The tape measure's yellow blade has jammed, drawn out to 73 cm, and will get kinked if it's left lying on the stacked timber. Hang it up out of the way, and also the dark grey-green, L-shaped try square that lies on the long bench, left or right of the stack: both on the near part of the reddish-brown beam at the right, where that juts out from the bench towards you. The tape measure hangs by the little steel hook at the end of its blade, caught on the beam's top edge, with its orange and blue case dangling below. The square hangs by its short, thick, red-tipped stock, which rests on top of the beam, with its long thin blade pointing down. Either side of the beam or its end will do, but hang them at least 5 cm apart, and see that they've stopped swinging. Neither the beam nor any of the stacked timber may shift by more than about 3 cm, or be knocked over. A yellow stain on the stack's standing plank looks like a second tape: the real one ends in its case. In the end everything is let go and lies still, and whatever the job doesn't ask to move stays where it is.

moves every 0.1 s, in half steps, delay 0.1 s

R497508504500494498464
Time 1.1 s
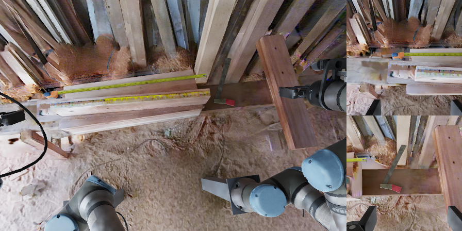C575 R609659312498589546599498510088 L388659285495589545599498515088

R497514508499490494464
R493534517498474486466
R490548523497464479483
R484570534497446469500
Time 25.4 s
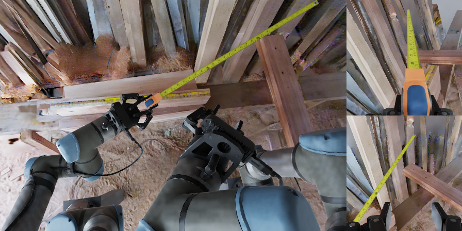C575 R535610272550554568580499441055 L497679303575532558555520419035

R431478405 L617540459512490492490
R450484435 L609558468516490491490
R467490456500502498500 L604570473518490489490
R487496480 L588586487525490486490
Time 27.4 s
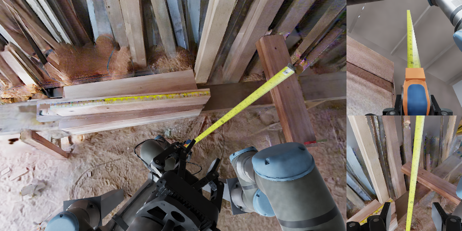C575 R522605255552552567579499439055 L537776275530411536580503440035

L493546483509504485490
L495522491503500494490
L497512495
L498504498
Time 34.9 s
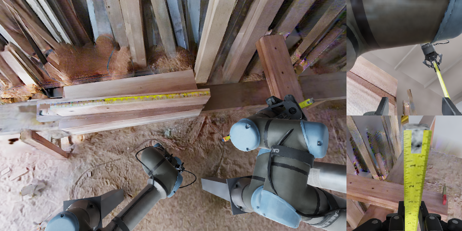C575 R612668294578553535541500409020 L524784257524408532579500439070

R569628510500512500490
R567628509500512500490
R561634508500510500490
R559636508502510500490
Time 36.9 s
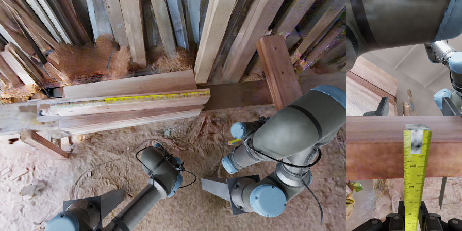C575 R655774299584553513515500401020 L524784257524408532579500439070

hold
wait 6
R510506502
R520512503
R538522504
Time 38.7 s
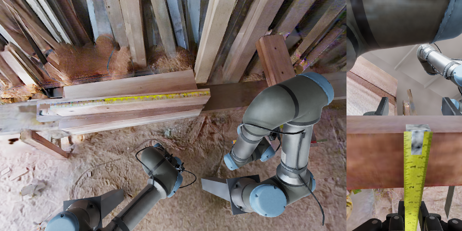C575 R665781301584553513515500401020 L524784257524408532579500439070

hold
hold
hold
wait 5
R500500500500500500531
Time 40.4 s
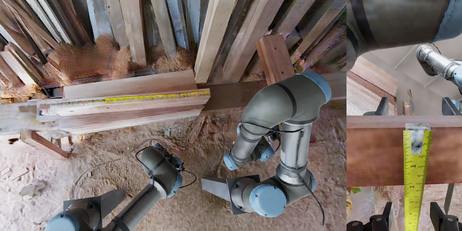C575 R665781301584553513515500401051 L524784257524408532579500439070

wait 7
R490494498
R480488497
R456472495
R439462492
R425452489
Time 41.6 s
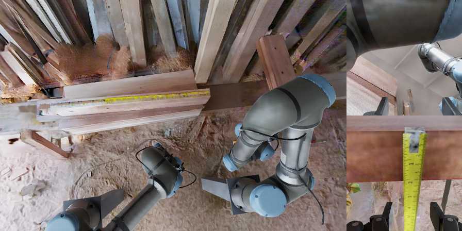C575 R661778300584553513515500401050 L524784257524408532579500439070

R425454489
R442464492
R460476495
R482490497
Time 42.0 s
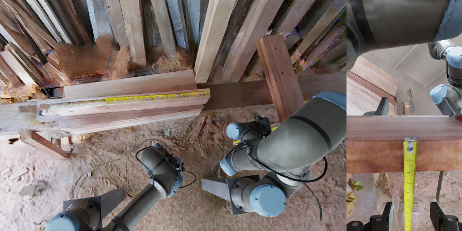C575 R649771298584553513515500401050 L524784257524408532579500439070

R492496501
hold
hold
hold
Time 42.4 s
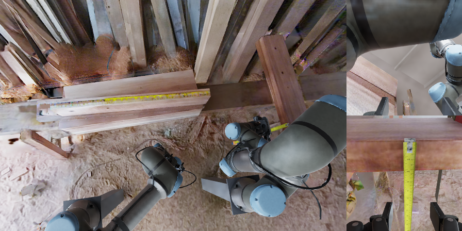C575 R647770298584553513515500401050 L524784257524408532579500439070

hold
hold
hold
hold
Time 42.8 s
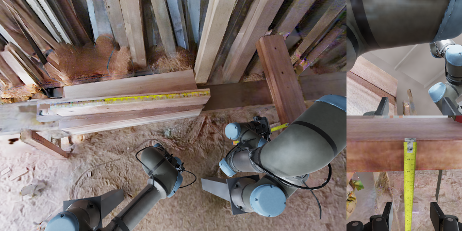C575 R647770298584553513515500401050 L524784257524408532579500439070

hold
hold
hold
hold
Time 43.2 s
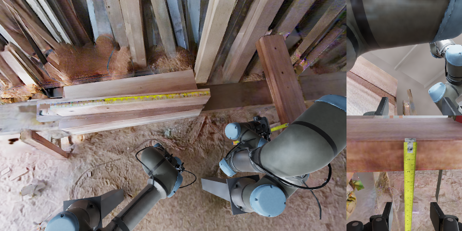C575 R647770298584553513515500401050 L524784257524408532579500439070

hold
hold
hold
hold
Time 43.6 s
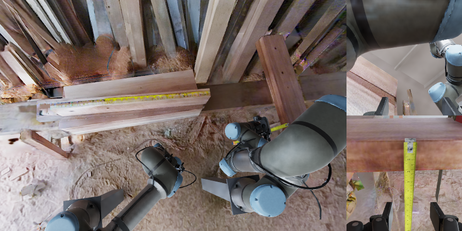C575 R647770298584553513515500401050 L524784257524408532579500439070

done
